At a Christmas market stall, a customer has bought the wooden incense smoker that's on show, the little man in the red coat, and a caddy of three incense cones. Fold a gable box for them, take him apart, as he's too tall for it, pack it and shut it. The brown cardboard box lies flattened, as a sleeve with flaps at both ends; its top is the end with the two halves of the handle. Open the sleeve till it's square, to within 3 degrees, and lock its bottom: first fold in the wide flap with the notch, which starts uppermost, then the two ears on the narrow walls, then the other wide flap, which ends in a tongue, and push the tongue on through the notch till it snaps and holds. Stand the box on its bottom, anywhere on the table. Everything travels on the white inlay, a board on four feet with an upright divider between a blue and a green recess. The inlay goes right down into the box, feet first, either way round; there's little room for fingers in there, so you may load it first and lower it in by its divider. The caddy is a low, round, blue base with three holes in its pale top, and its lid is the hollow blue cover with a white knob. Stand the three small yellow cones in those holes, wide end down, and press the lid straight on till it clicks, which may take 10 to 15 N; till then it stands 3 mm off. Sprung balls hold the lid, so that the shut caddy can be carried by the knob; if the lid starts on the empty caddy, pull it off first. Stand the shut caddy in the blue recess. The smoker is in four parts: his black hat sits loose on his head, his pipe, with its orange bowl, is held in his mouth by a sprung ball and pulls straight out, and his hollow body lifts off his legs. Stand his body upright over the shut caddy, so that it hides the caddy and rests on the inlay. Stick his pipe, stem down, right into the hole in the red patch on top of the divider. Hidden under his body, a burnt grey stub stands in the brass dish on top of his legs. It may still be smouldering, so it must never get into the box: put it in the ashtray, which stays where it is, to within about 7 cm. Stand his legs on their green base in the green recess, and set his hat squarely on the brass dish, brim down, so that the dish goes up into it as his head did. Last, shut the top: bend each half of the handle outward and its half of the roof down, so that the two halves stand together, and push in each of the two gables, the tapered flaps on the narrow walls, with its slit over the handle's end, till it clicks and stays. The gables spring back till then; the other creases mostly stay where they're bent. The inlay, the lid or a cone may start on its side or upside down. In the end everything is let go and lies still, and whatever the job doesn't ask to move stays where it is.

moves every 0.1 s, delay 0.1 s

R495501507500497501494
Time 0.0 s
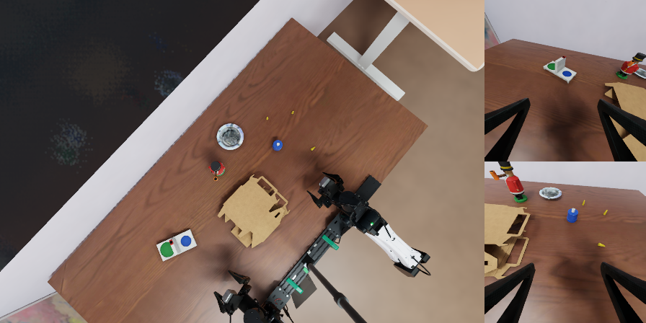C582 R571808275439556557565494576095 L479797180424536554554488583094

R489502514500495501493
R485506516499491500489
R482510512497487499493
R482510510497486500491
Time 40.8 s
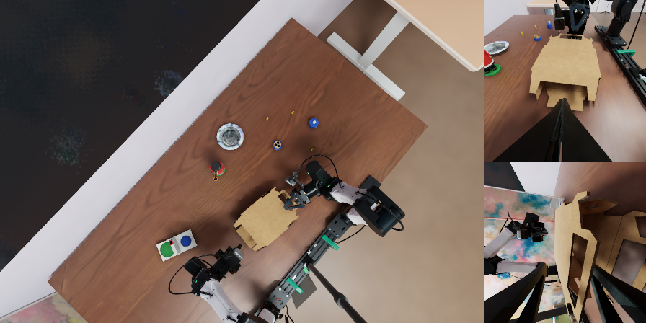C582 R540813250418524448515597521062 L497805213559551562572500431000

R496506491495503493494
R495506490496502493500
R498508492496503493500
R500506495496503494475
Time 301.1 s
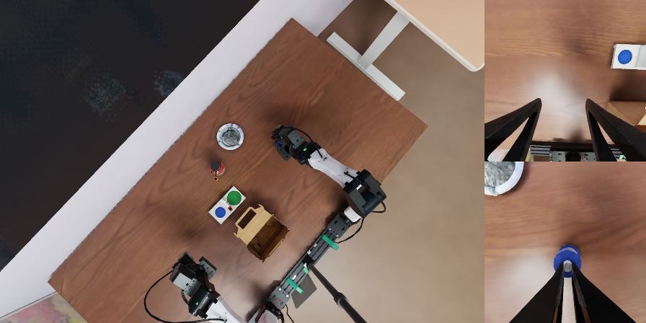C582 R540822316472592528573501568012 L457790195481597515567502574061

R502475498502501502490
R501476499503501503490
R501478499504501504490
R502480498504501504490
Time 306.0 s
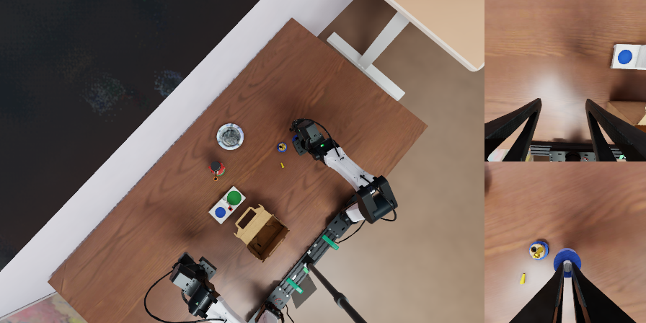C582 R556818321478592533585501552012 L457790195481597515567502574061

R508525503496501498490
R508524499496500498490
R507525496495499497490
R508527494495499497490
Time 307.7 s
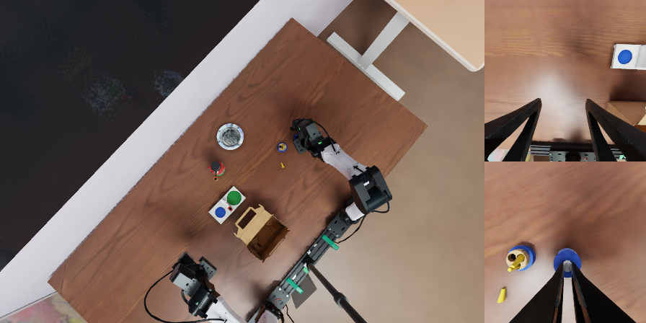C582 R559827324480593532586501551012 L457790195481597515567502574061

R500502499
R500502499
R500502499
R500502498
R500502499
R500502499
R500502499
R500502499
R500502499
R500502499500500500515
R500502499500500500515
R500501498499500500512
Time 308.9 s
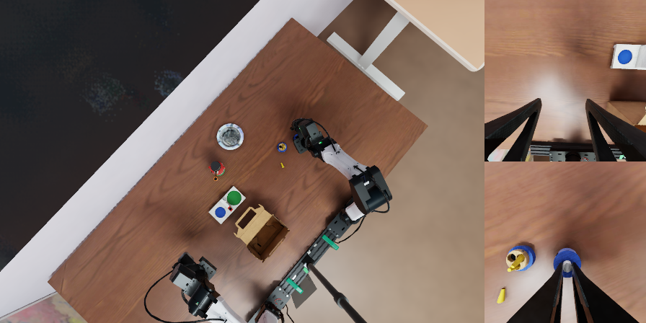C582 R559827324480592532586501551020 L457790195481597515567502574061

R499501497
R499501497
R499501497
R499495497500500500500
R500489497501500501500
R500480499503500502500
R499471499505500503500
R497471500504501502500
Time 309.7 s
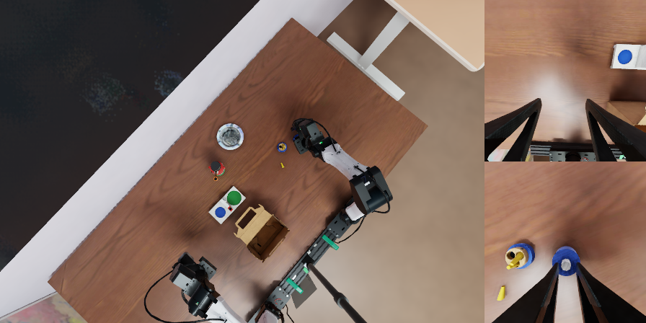C582 R560827322480593530586502551026 L457790195481597515567502574061

R494471503504501502500
R488471501500502500500
R482467502497504498500
R475465502495505497500
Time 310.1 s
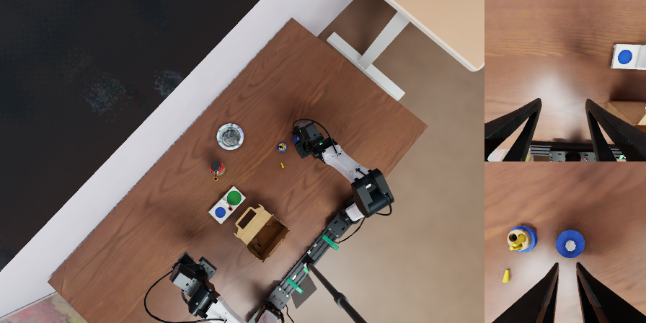C582 R561826316485597521586502551026 L457790195481597515567502574061

R474470500493506496500
R475477495490507495500
R474480494490508494500
R472483493490508495500
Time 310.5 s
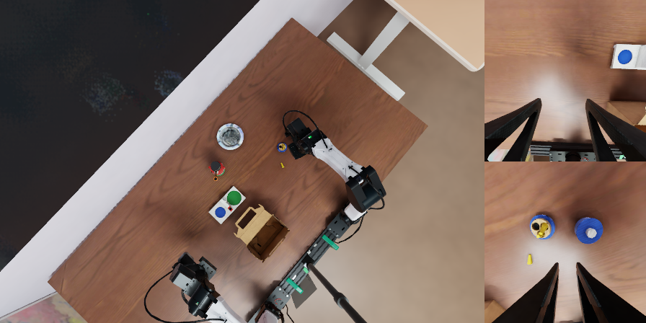C582 R556821309496600502587502549026 L457790195481597515567502574061

R471486491490508495500
R471491490489508495500
R472495491490508496500
R477495497495507499500
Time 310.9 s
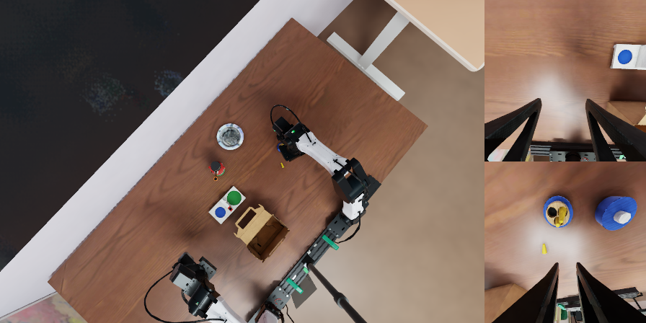C582 R550821302508598482590500544026 L457790195481597515567502574061

R480497499496506499500
R482497501497505500500
R482500501497504500500
R484500500498503500500
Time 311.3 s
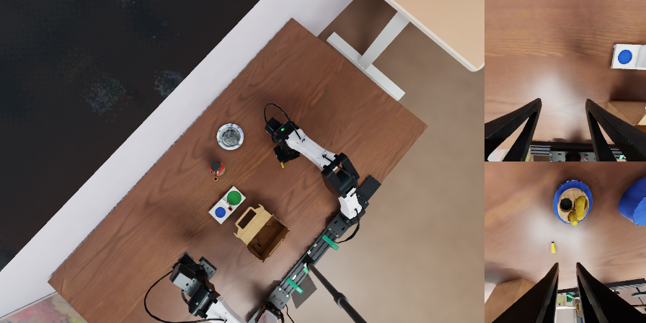C582 R546823298513595471592500539026 L457790195481597515567502574061

R485497502499503500500
R486494505502502502500
R487494506502502502500
R487495505502502501500
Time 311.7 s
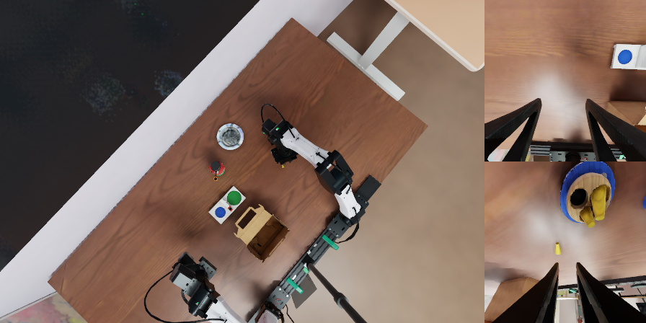C582 R545826296515592465593499538026 L457790195481597515567502574061

R487497504501502501500
R487498504500502501500
R489495506
R489493508504501503500
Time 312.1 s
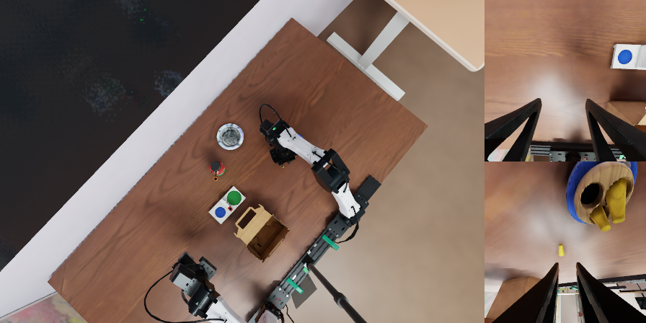C582 R544827295517590460593499536026 L457790195481597515567502574061

R490491508505501503500
R491490509505500503500
R491490509505500503500
R491490509505500503500
R493492507504500502500
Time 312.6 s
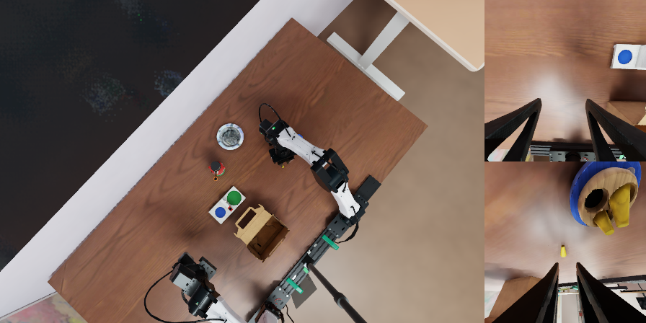C582 R542827295516591461593499536026 L457790195481597515567502574061

R496494505503500501500
R498495503
R500497502
R500497502
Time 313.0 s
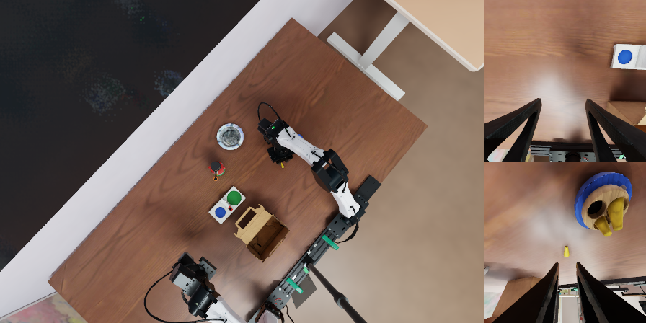C582 R541826296514591462593500536026 L457790195481597515567502574061

R500497501
R500497501
R500498501
R500498501
R500498501
R500498501
R500498501
R500498501
R500498501
R500498500
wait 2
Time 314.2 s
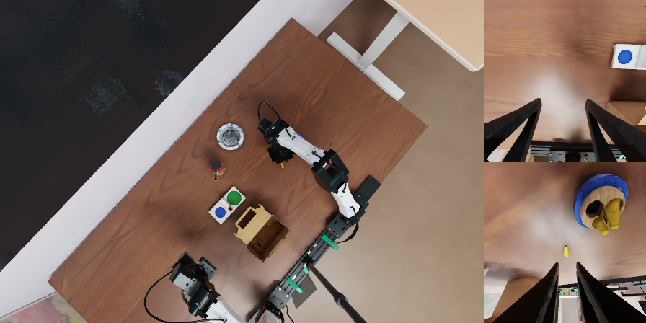C582 R541826296514592463593500536026 L457790195481597515567502574061

hold
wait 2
R501508497502500501500
R502513495504499502500
R504515492504499501500
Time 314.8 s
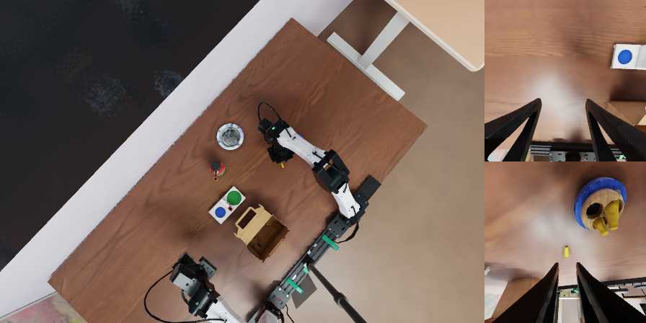C582 R540826297512593465593501536026 L457790195481597515567502574061

R506514490503499499500
R506513493501500498495
R506512494500501498495
R505513496
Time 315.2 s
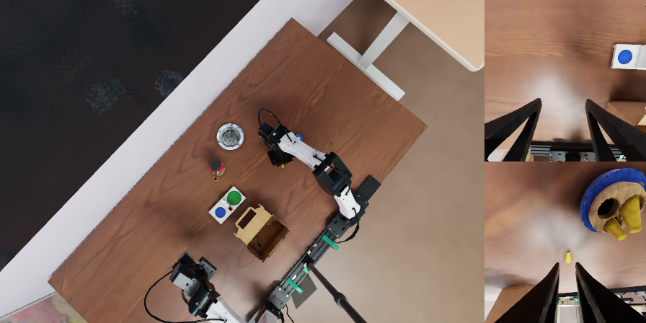C582 R541829295512594469593501537023 L457790195481597515567502574061

R505513496
R505513496
R505512495
R506511495
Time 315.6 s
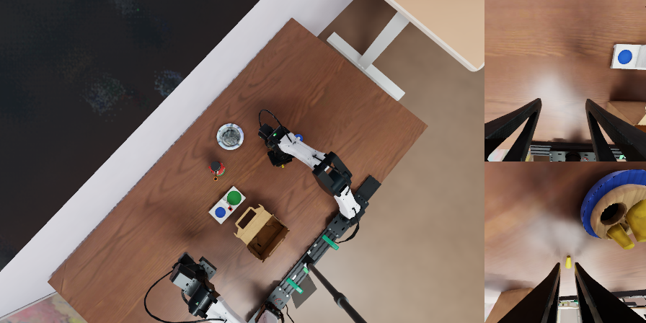C582 R541831295511595470593501537022 L457790195481597515567502574061

R506509495
R505509496
R505509496
R505508496
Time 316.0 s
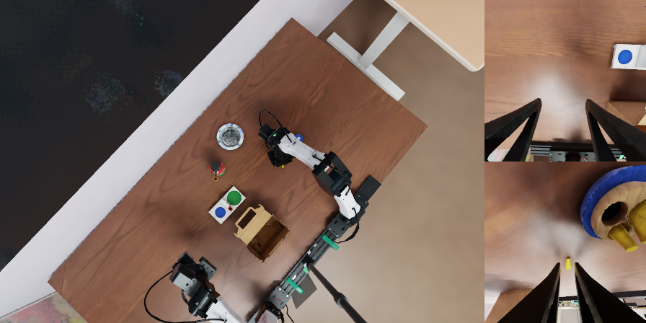C582 R541832295511595470593501537022 L457790195481597515567502574061

R504507496499500498485
R503506497499500499485
R502505498499500499495
R502504498
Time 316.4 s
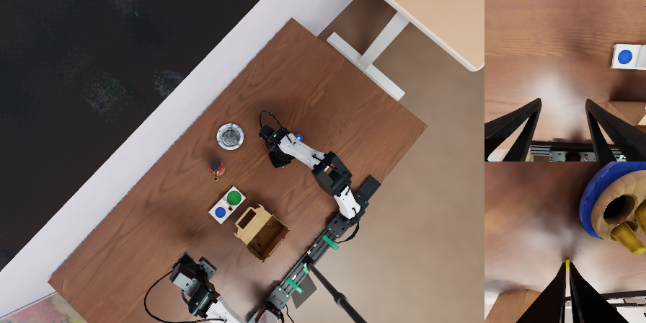C582 R542833294512595470593500537007 L457790195481597515567502574061

R502504498
R502504498
R502504498499500499507
R502504498
R502504498
R502504498
R502504498
R502504498
R502504498
R502504498
R502500498
R502497498500500500500
R501491499
R501485499501500501500
R500481499502500502500
R500477500503500503500
R499479501506498505500
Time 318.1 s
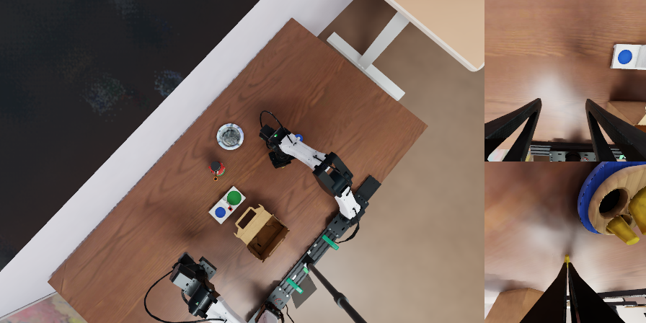C582 R542831294511595470593501536004 L457790195481597515567502574061

R497482502508497507500
R494483503516494513500
R492482504522491517500
R491480504528488521500
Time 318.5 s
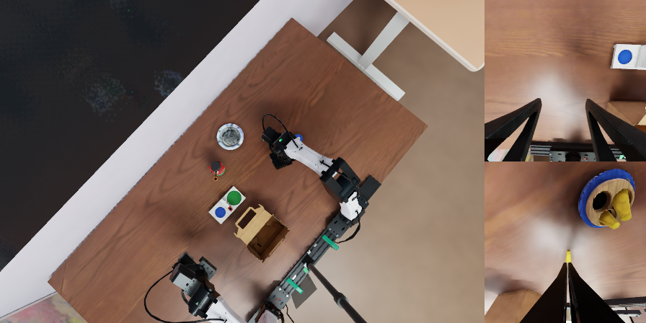C582 R541828295502598482592505539004 L457790195481597515567502574061

R489481505532486523500
R491486504533485522500
R493491503532485520500
R494495503530486518500
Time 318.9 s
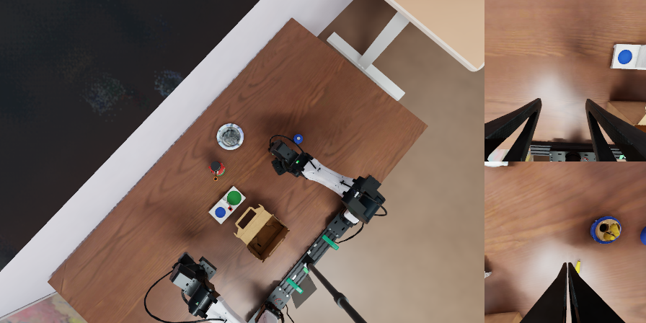C582 R534824297471594518583515554004 L457790195481597515567502574061

R495497503529486516500
R496500502527487513500
R496502501525488512500
R497504500523490510500
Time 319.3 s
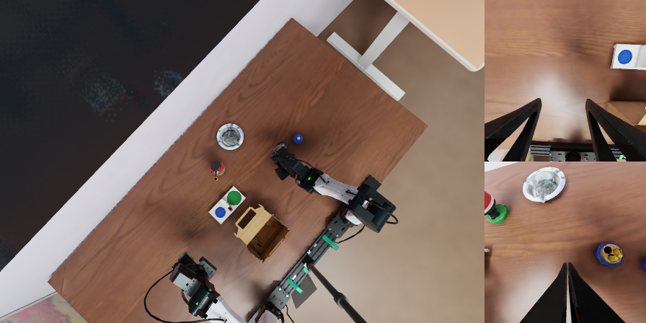C582 R530823299445572542571514569004 L457790195481597515567502574061

R498509500520490508500
R501519498517491505500
R501522498517491505500
R501523496510493501500
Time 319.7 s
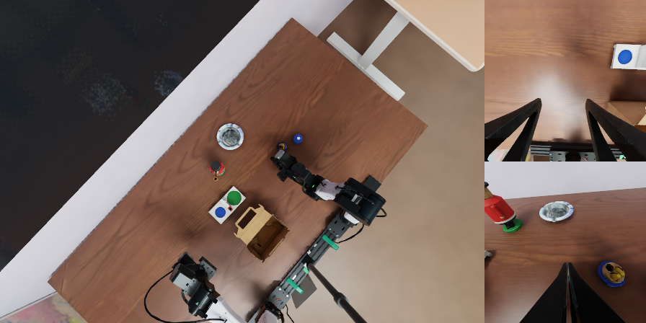C582 R528822301430547553563507577004 L457790195481597515567502574061

R502526495503495496500
R500520497501496497500
R498517499501497498500
R498514499500497498500
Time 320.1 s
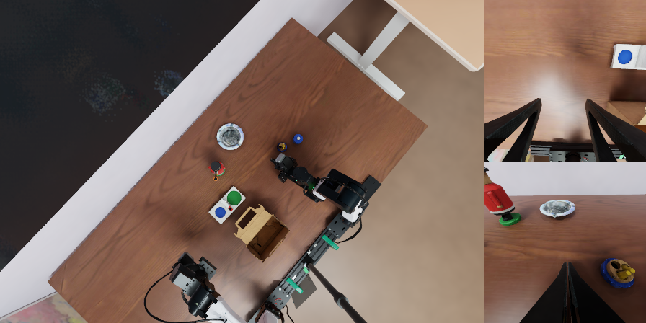C582 R529828300428544554561502579004 L457790195481597515567502574061

R498508499500497498500
R497502500
R496501500
R496501500
R496501500
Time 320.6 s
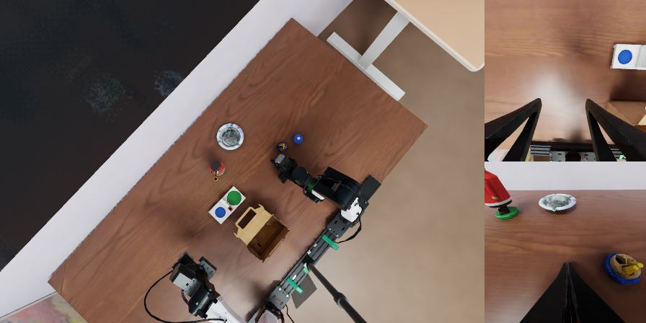C582 R529831299428545553560502580004 L457790195481597515567502574061

R497501501
R497500502
R497498503
R498498503
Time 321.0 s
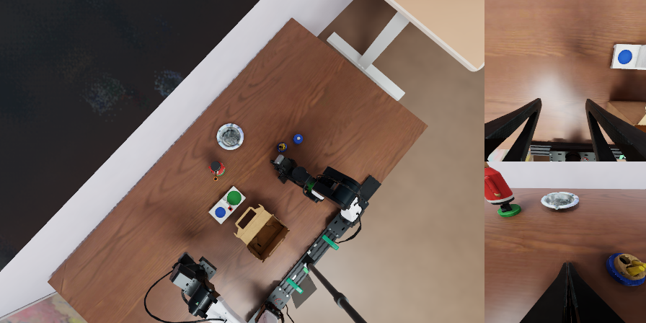C582 R529832299428546551559501581004 L457790195481597515567502574061

R499499502
hold
hold
R500493501
R500486501
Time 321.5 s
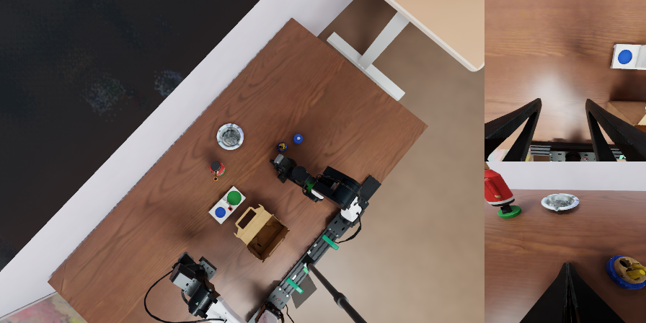C582 R528832299427546551558501581004 L457790195481597515567502574061

R501481501498502499514
R501476501496503497500
R502476501493504494496
R501475502491505493492
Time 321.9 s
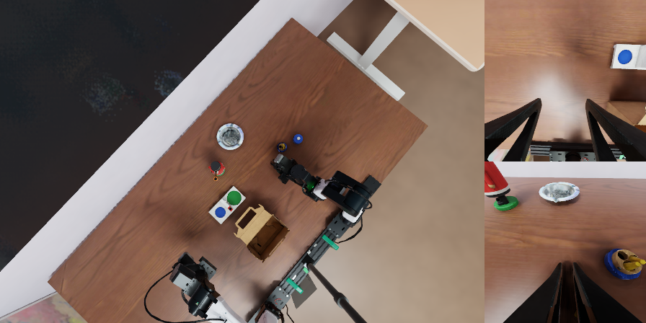C582 R531832298433557548559502581013 L457790195481597515567502574061

R501475503489507492500
R502477504487509490507
R502477504485510488509
R502476505485511487507
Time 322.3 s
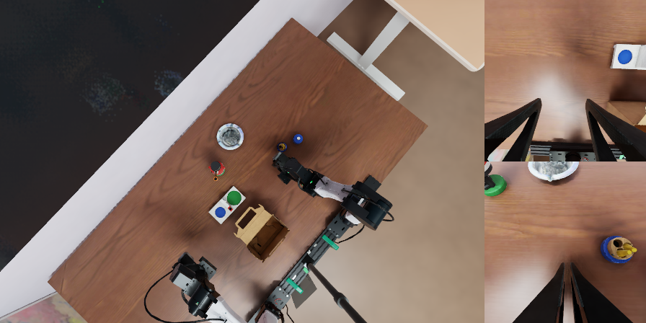C582 R534830295449578537563505578012 L457790195481597515567502574061

R503476505484512486508
R504477506483512484506
R505481505481512482506
R506488503479512479500
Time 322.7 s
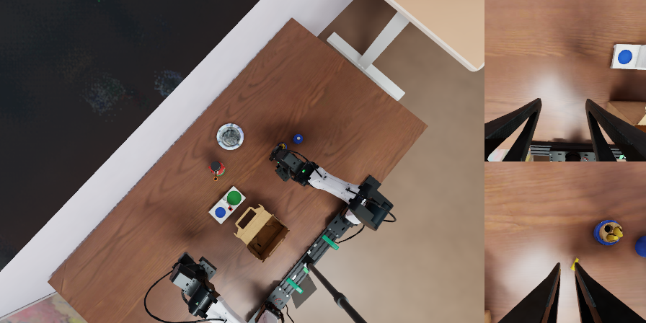C582 R538824294473594519571506570022 L457790195481597515567502574061

R505491501480511481500
R502492502482510484500
R501493501486509487500
R501495500489507490500
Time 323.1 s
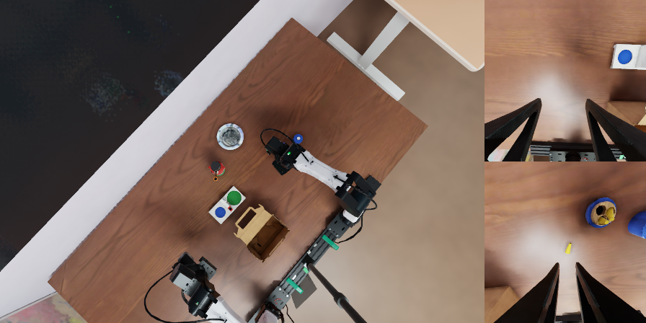C582 R541821294500600497579502562025 L457790195481597515567502574061

R500497499492506493500
R500498500495505496500
R499499500497503498500
R500499499499502499500
